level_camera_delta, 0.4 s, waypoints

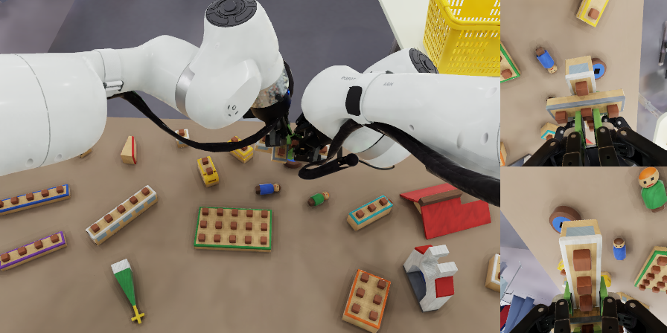R 88 666 585, -50 83 26, -11 24 -96, 32. L 71 617 572, 28 94 20, 11 -24 96, 13. Camera 778, 0 78 62, 100 0 0

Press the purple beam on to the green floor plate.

R511514503500501498468 L496486502485500502487
